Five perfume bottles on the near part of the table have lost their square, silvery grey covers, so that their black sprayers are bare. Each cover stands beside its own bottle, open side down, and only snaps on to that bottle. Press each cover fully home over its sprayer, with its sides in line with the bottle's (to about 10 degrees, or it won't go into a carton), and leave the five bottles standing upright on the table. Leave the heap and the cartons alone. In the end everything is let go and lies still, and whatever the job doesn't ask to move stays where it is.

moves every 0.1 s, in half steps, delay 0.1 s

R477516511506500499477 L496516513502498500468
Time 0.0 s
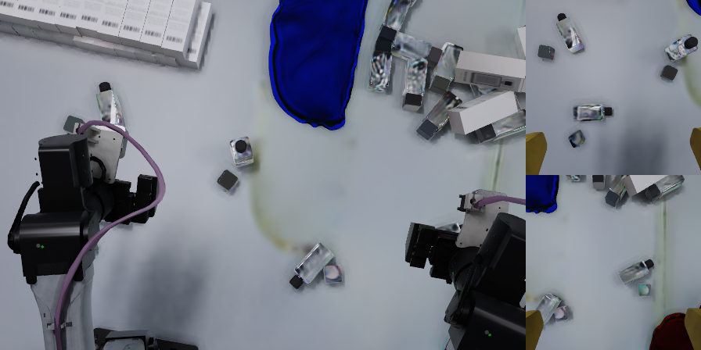C580 R571736275507587549599501485094 L446740293509590544599497485094

R452530522512502496477 L489530524504496499468
R446532523514502496488 L487534528504496499484
R447522529518498496500 L484534534504494499500
R452516536520494495500 L481532543504492499500
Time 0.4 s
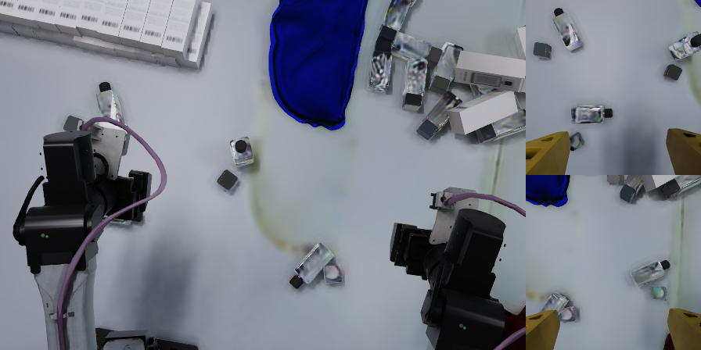C580 R562743277505586551599501490072 L445746296509590542599497486063

R445526539518488496500 L478544547500490500500
R456516532514490498500 L483536539498492500500
R458516534516490498500 L481538539496488499500
R452514536518488500500 L479538539494486499500
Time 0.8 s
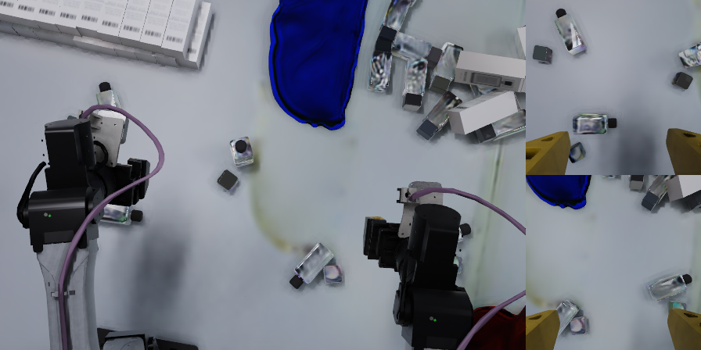C580 R554749281502584554600500497072 L444752301508591541599496488063

R436526538518482500500 L473550544492482499500
R451516530514488500500 L478542533492484499500
R454514532516490500500 L478542533492484499500
R450514537518490500500 L476540533492482499500
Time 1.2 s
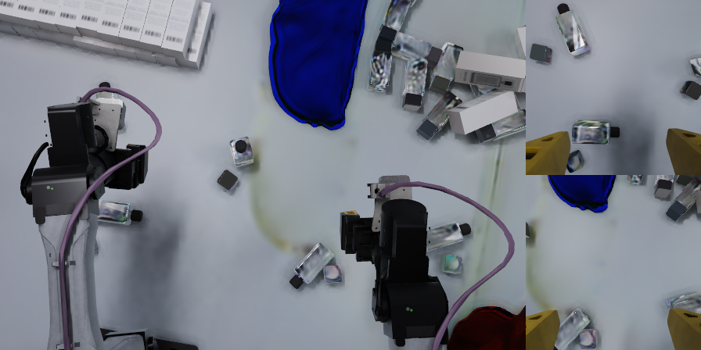C580 R545755285497582557600500506072 L442758306507593537600495493063

R434528539518486500500 L473550540490480499500
R452518532514490500500 L478540531494484501500
R452518538516492502500 L478536533496484501500
R449522543516492502500 L476536535496482501500
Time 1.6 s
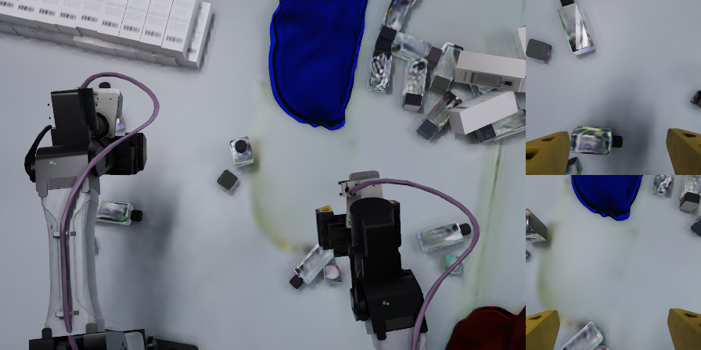C580 R536760289492579560599499515072 L440766311506594532600494500063

R435536543514488502500 L473550540492480501500
R450526535512492502500 L476542533492484501500
R450522537515494504500 L474536536496484502500
R445520539515496504500 L473530538498482502500
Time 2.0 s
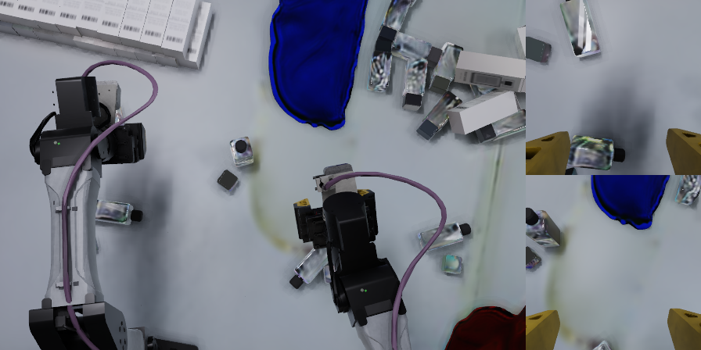C580 R527766293487577562598499522072 L438774316504596527600494506063

R431530545515492504500 L469536544498480502500
R448526535510494503500 L475530538498484502500
R452526534513496504500 L475532538499484504500
R446522537513496504500 L475532540499484504500
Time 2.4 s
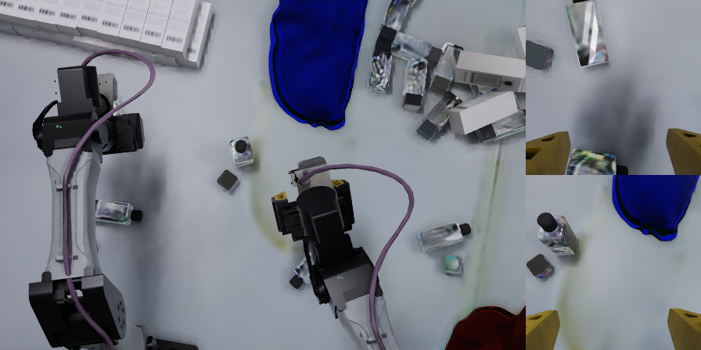C580 R518772297483575564596499527072 L435780320502597525599495512063

R431532543513494504500 L472538546499482504500
R446526535511496505500 L474532536498484502500
R450526535511498505500 L472534534498484502500
R446524535511498505500 L472534536501484504500
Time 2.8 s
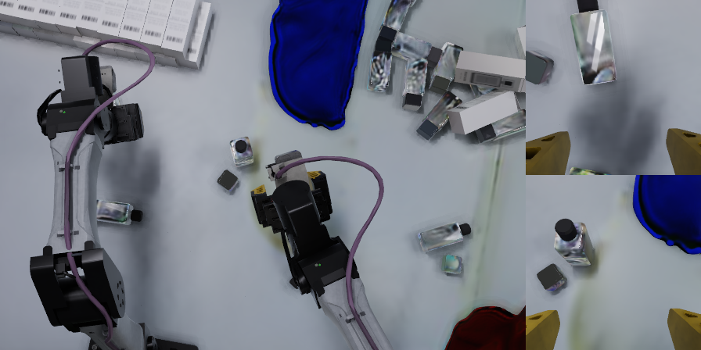C580 R509779301479573565595499531072 L433787326501597522598496517063

R438530538511498505500 L471538542501484504500
R446526533506498503500 L476536533499486504500
R456514532511502505500 L476532529501488504500
R462500533515504506500 L477524525502490504500
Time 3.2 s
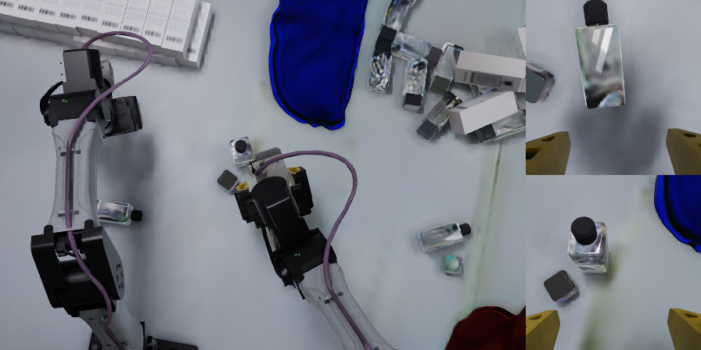C580 R501787304478574564594499534072 L431794330499598521598497521063

R464496533517504508500 L479520523504490503500
R468496530515504508500 L480520521502490504500
R475498525513504506500 L482518518502492504500
R478498521511504505500 L484518514500492502500
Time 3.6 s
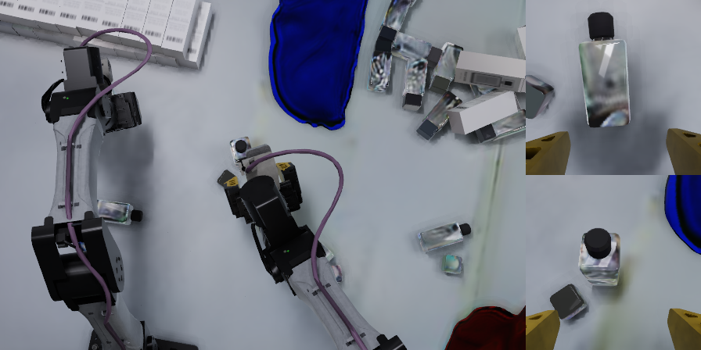C580 R496789307476570567594500534072 L430797333498597523597497523063

R480500519509504505500 L483516512500492502500
R480502517507504505500 L483516510500492502500
R482504516506504503500 L483516512500492502500
R482504514506504503500 L485514510500494502500
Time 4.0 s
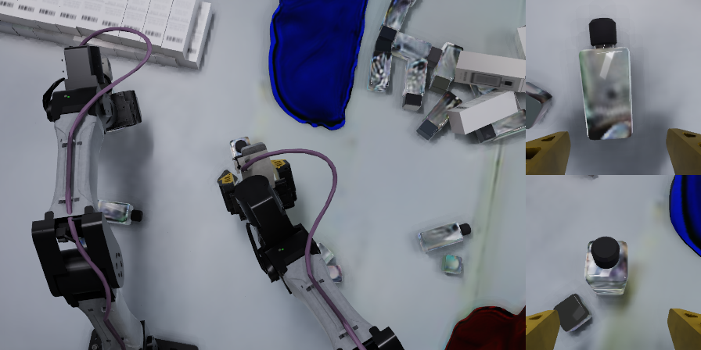C580 R494790308476568569594500533072 L429799334497597523597497524063

R486498514506502503500 L485512506500494502500
R489492511506502503500 L486508504500494502500
R493490511506502501500 L486506504498494502500
R495492509 L488506500498494502500
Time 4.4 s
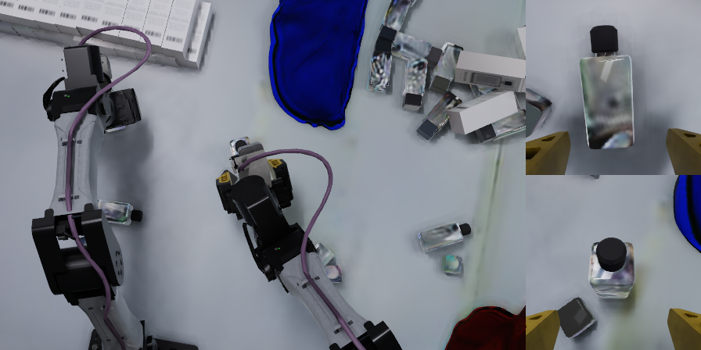C580 R493791309475567570594500533072 L429799336497597524597497525063

R495494509 L488508500498494502500
R495494509 L490506499
R495494507 L494504501
R495496505
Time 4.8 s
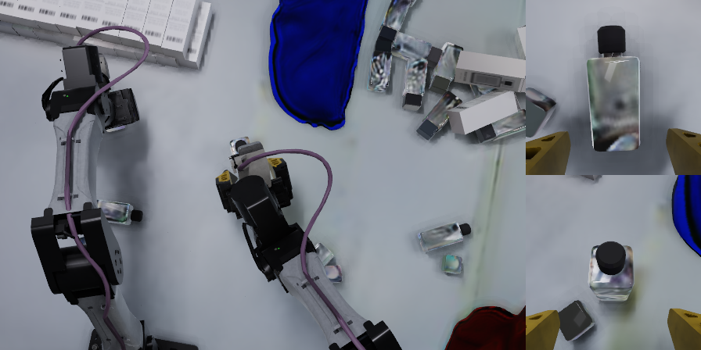C580 R493791309476567570595500532072 L427800335496597524596497527063

R497494504
R497494504
R499494504
R498496502
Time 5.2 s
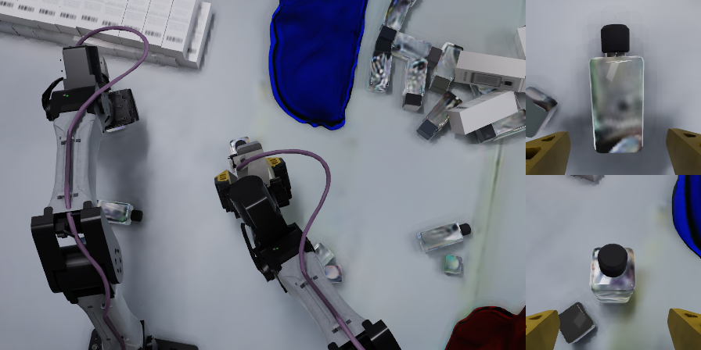C580 R492790310476566571595500532072 L427801335495597523596498528063

hold
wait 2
R496514515498502500500 L499522506
R491524527 L497540510
R490530534498504500500 L496554515
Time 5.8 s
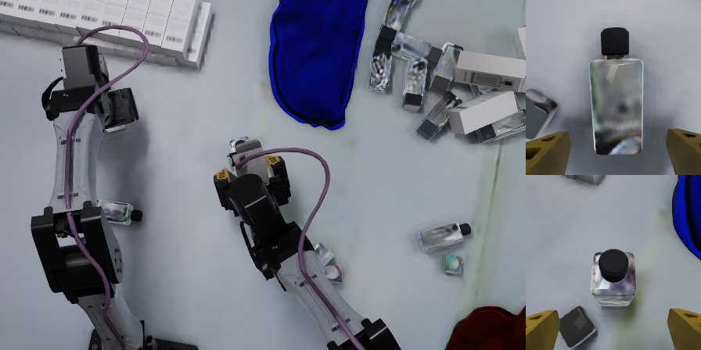C580 R492791311476566571595500532072 L427801336495597524596498528063

R495524527 L497550508
R497516525 L498532502
R497510525502504502500 L499518496
R497510525 L499512492
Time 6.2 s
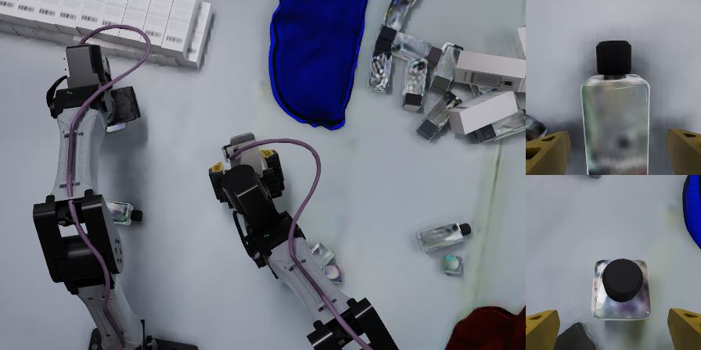C580 R489796315477567571595500531072 L427806339495597525596498528063

R501512520 L501512490
R502512518 L500512488
R504510518 L500514488
R505510520502504502500 L500510488
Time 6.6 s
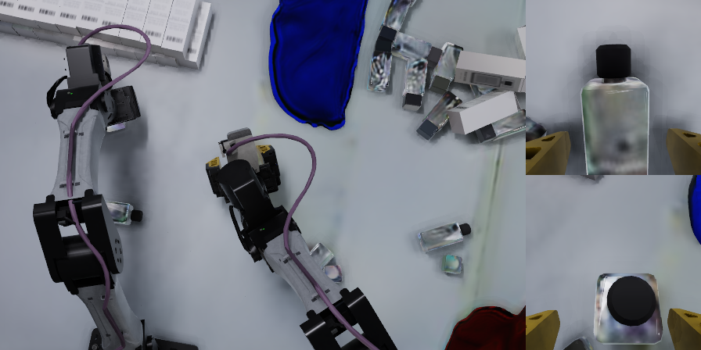C580 R488798317477567571595500531072 L427807339495597525596498528063

R506510517 L499506494
R508508513
R509504511
R511500509
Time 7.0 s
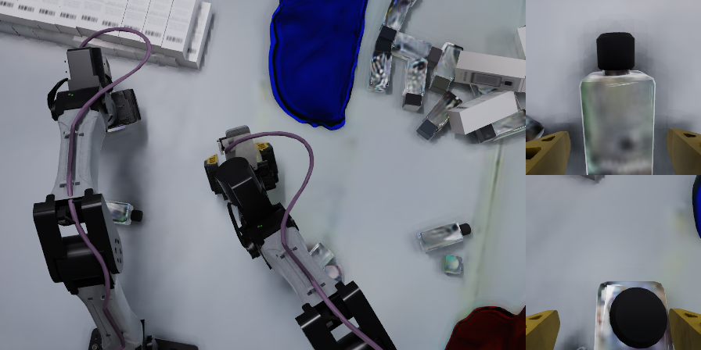C580 R487799318477566571595500531072 L427808338495597523596498528063

R511500509
R511500507
R511502507
R511502505
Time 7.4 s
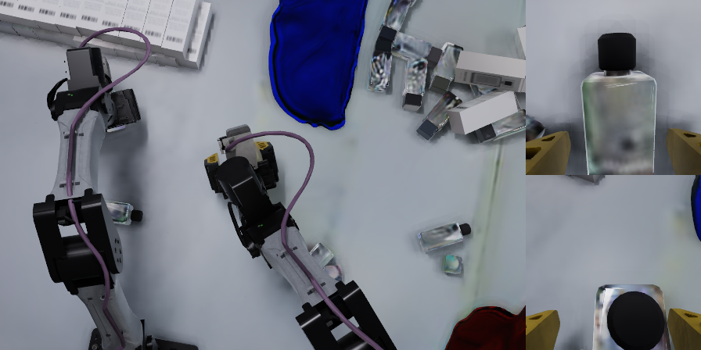C580 R487799319477566572595501530072 L426808338495597524596498528063

R506502503
hold
hold
hold
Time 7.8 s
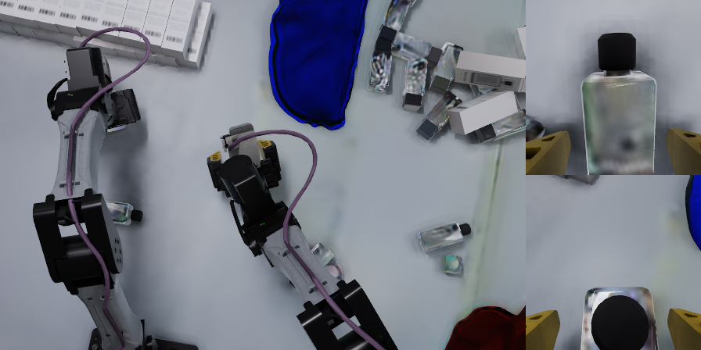C580 R488799320478566572596501529072 L426808338495597524596498528063

R500500498500500498460 L502500500500500500460
R500500498500500500460 L502500500500500500460
R500500498500500500460 L502500500500500500460
R498500498498500500465 L500500500500500500466
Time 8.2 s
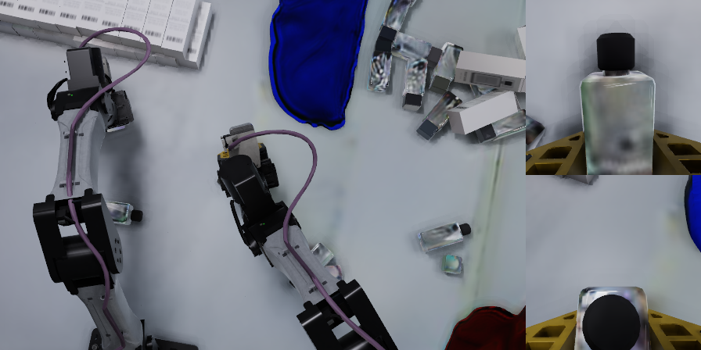C580 R489799320478566572596500529034 L426808338495597524596498528034

R498500498500500500466 L502500498500500500466
R498500498500500500466 L502500498500500500466
R501470496500496500490 L501492496
R505442491500494500490 L503486494500498500490
R503438492500494500490 L503484494
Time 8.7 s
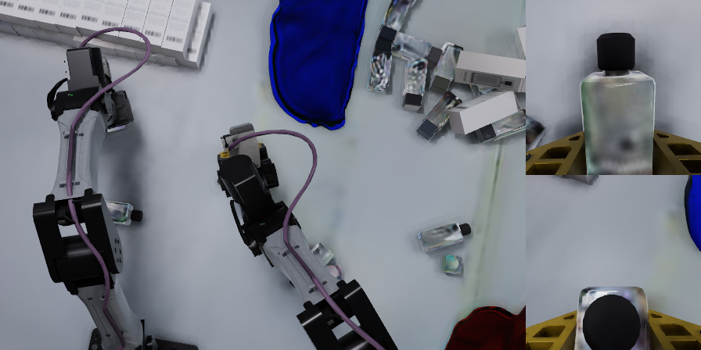C580 R489799320478566572596500529034 L426808338495597524596498528034

R510422483506492503490 L506478487500494500490
R512410482513490508490 L509470479500488500490
R519416473515488508490 L521464457502476500490
R524434465513488506490 L526458438502464500490
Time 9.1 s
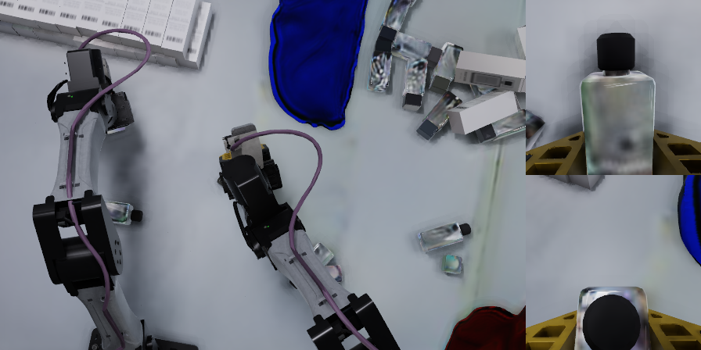C580 R491791317476565572595501531034 L427808335495597522595498531034

R530464454508486503490 L535458425502454502490
R534480447506484503490 L537460429504448501490
R535498443502484502490 L531468442506450503490
R530500450504484501490 L520476455509456505490
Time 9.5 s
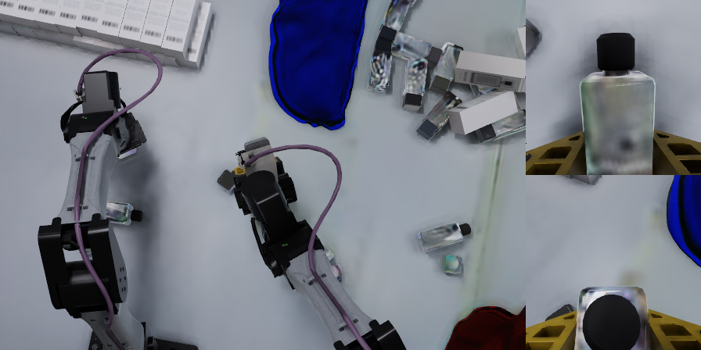C580 R496791310474567570594501534034 L433806323492598518589499546034

R521500461504484503490 L510482468509462505490
R514498468506484503490 L507482479511470505490
R506486483509488505490 L501478496511478505490
R501484490511490505490 L500478500511484505490
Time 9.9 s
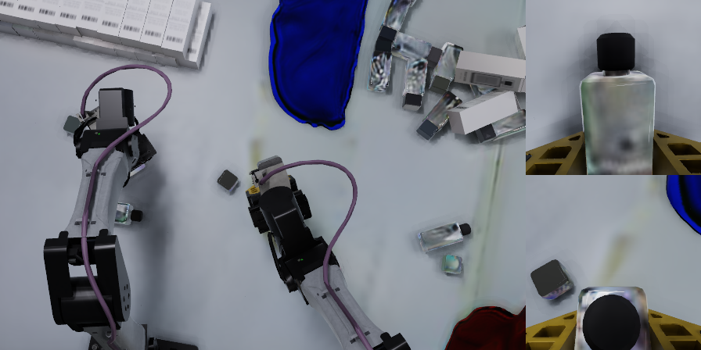C580 R502796302473570566592500538034 L436807316489598515580500559034

R497484494513490506490 L500482502511488505490
R499488494511492507490 L500484500509492505490
R499488494511492507490 L502486498507494505490
R499486496511494507490 L502486498507496505490
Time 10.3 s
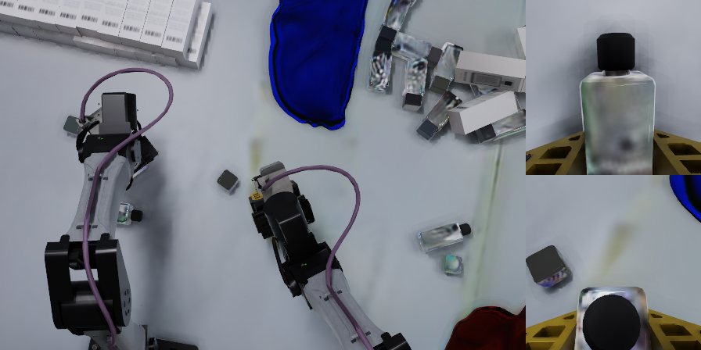C580 R503799301471570565592500540034 L436808315488598517578499563034

R498484498511494507490 L501488496504496503490
R498490496509494505490 L501492496504496503490
R498496496508494503490 L501496496
R497496494506494503490 L501496494
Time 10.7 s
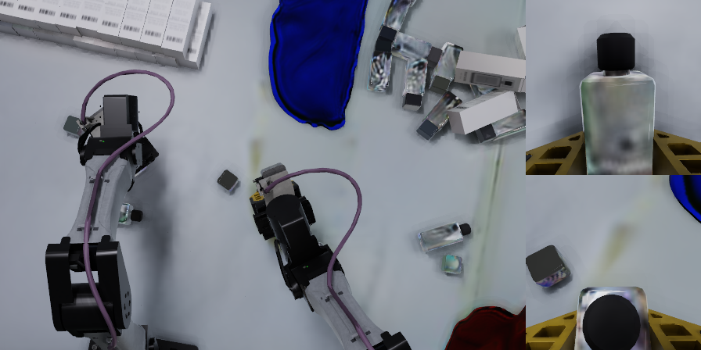C580 R503799301470568567592501540034 L436808315487597519578498563034

R499496494506494503490 L501496496
R499496494504494501490 L501496494
R499496494504494501490 L501496494
R499496494 L501496494
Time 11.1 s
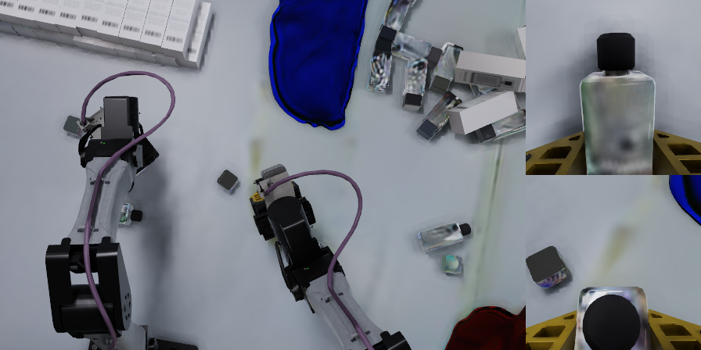C580 R503799301470567568591500541034 L436808315487597520578498563034

R499496494 L501496494
R499496494 L501496494
R499496496 L501496494
R499496496 L499496496
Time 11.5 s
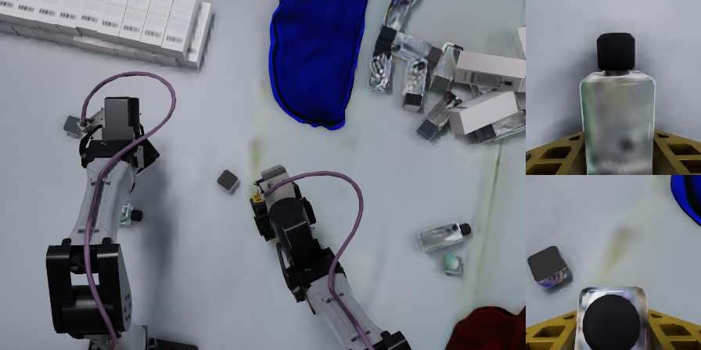C580 R503799300468566568591500542034 L436808315486597520577498564034

R499496496 L500496498
L500496498
L500496498
L498496500
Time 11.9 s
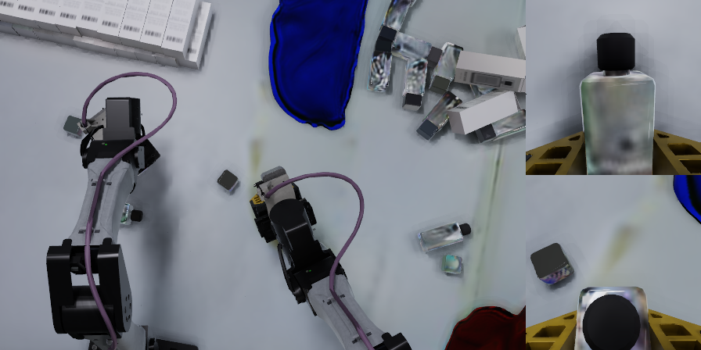C580 R503799300467566568590500543034 L437808315486597520577498564034

L498496502
R498496502 L498496502
R498496502 L498496502
R499496504 L499496504
R498498502 L499496504
R498496502 L499496504
R498498502 L499496504
R498498502 L501496504
R498496502 L501496504
R498498502 L501496504
R498498502 L499498504
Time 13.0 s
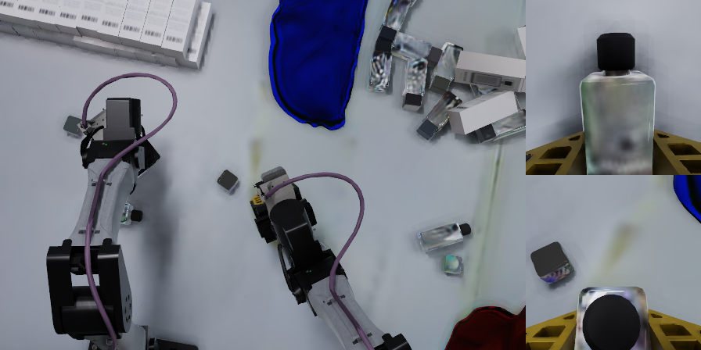C580 R503799300467566568590500543034 L437808314485597518577499564034

R498496502 L501498504
R498498502 L501498504
R498498502500500500538 L501498504502500500538
R498498502500500500538 L499498504502500500538
R498498502500500500532 L501498504502500500532
hold
L501502504
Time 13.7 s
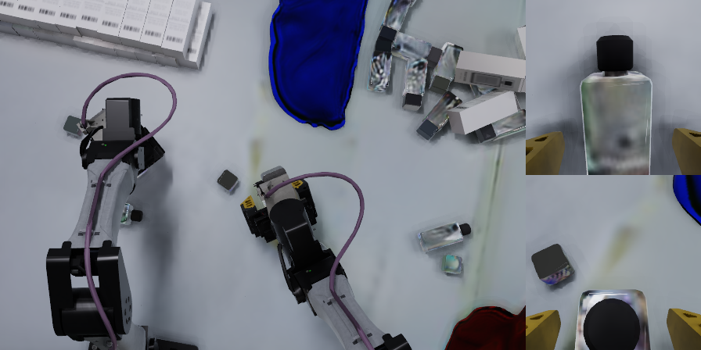C580 R503799300467566568590500543071 L437807314485597519577499564070

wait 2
R509488479496506502500 L502488500
R518472455492510503500 L502474500
R525470440485524508500 L502464498494500497500
R529488430477534509500 L501460494489500493500
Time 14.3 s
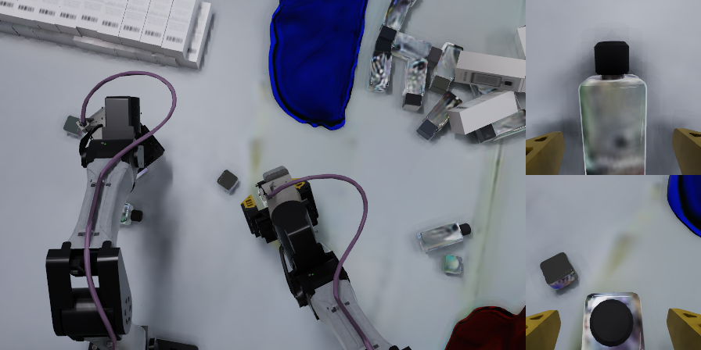C580 R503792299467563570591503541071 L436806315485597520577498564070

R531520425467544510500 L503468490482502488500
R537540425461550509500 L506484483476504485500
R541542426463554509500 L503500477472504483500
R541538428465556509500 L503514475470502484500
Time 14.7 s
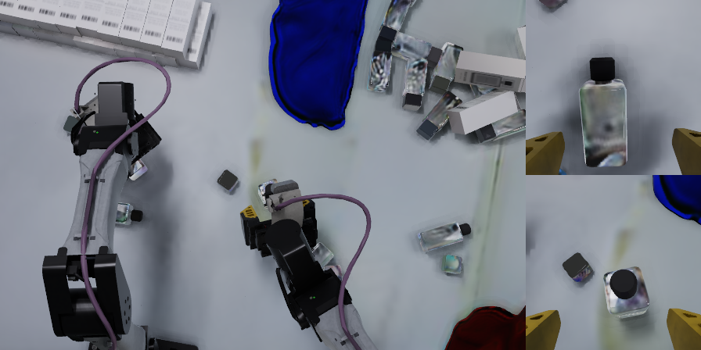C580 R504786291472565570596515525071 L436797318488597519577497564070

R542532432469558506500 L504522471470502484500
R542530434470560504500 L507522473472502483500
R542524436474562501500 L505518479474502483500
R541516440478564499500 L504518481476502483500
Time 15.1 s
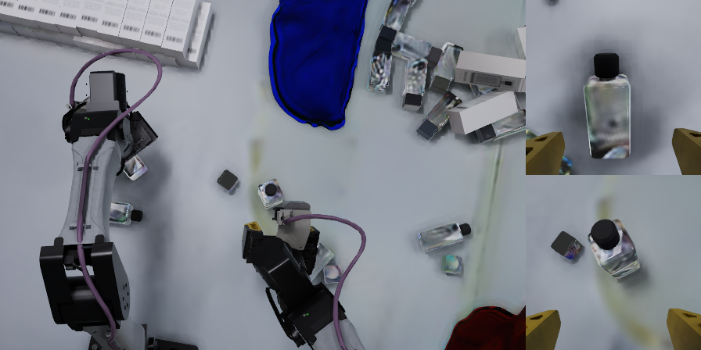C580 R506788282483573566597523499071 L436797318493599511577499564070

R544514438481566492500 L502518484473502481500
R546516436484566488500 L502520482471502479500
R552526431487564475500 L502520484469502478500
R559534426487562465500 L504522481466502474500
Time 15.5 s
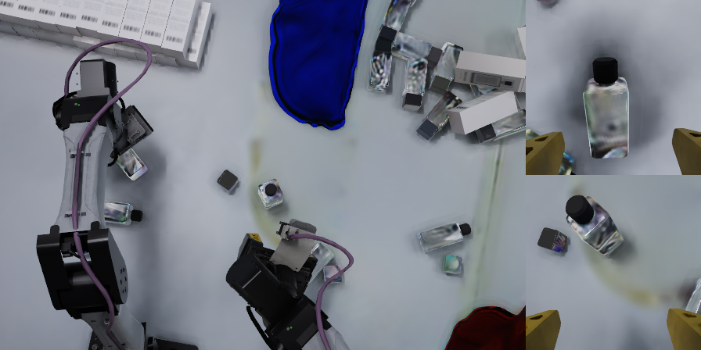C580 R506787274497578563593526473071 L435796320498600505577498564070

R564538429493558459500 L503522479466502474500
R565530437501552458500 L505522477466500474500
R562522450505544459500 L509520473469500478500
R559516460507536463500 L511520472473500479500
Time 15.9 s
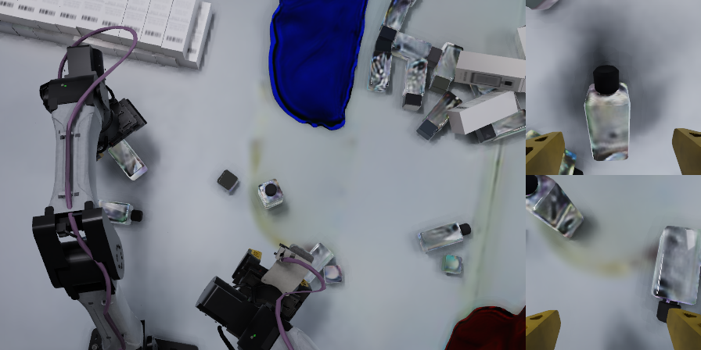C580 R508792264519580557586515451071 L433797322506600496577498564070

R554512469510528464500 L511518472475500481500
R551508475510522466500 L509518477478500483500
R548506478508516469500 L507520479478500485500
R544504480508514469500 L507520479480500484500
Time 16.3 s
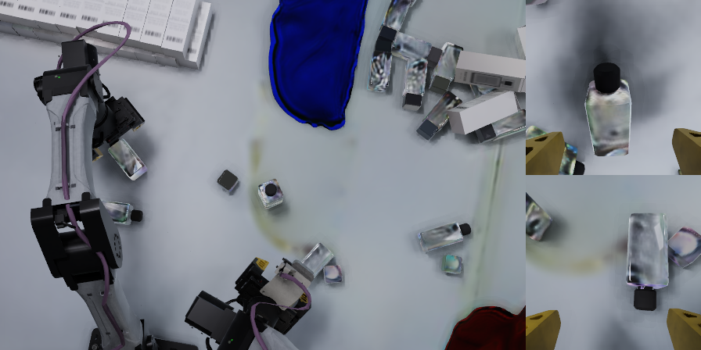C580 R510795260532576556580510440071 L432797322510599491577498564070

R542504481508510469500 L507520477480498484500
R540506481508510467500 L507520477480498484500
R540502485506506469500 L507518479482498486500
R539496489504504471500 L509518479482500488500
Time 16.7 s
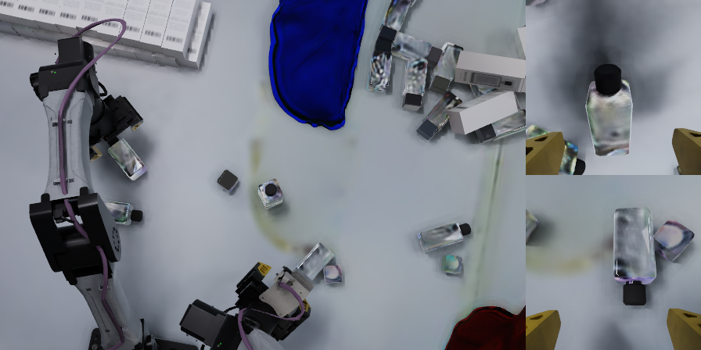C580 R511797257539573556576509436071 L432797322513599488577498564070

R537492493503502473500 L511518476485500490500
R538490495501500474500 L509518479485500490500
R536492495501498474500 L508516481487498492500
R536494495499498474500 L504512485491498493500
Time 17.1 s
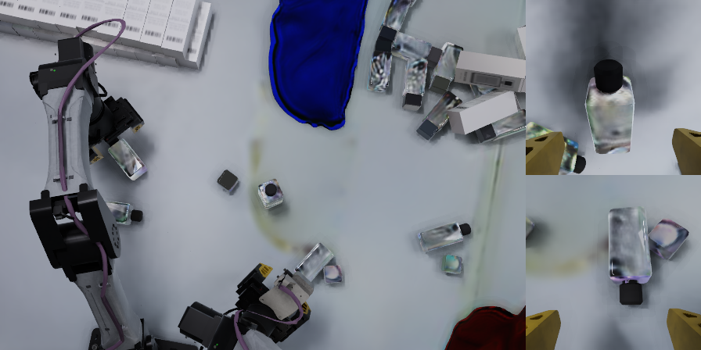C580 R512797257540572556575509435071 L433799320516598484577498564070

R531494494499498476500 L503504494
R525496493498498482500
R519496493498498488500
R514498496497500492500
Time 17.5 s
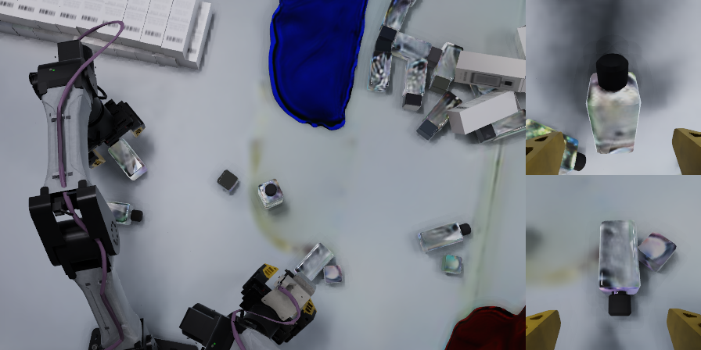C580 R514796257546568557576503435071 L433800319518597481576498565070

R510500497
R506502497
R504504498
R502504500
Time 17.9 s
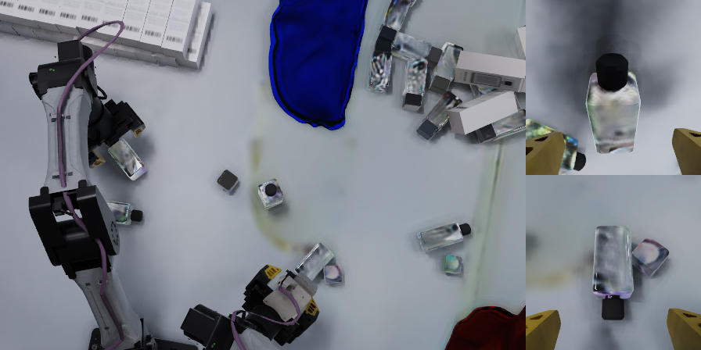C580 R516796256548567557576501435071 L433800319518597481576498565070

R502504500
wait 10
R505512507 L501522494500502502500
R512520515 L505540489
R514526518 L507548489
R511522521 L504538499506502501500
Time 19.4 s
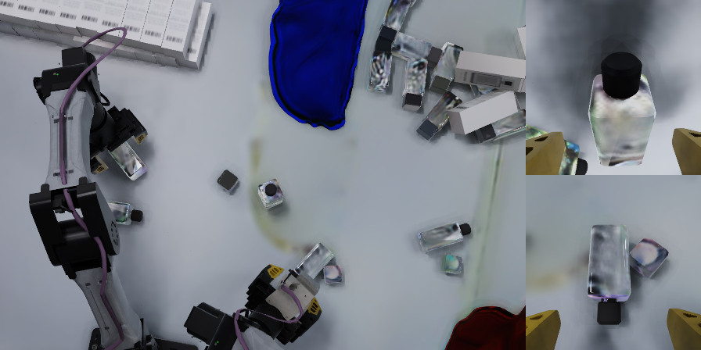C580 R517798257548567556576499435071 L434805316519596478576500565070

R500514518 L502518512510502503500
R503512520 L500502514510502503500
R505512520 L500492516510502503500
R507512519504500499500 L500490512508502501500
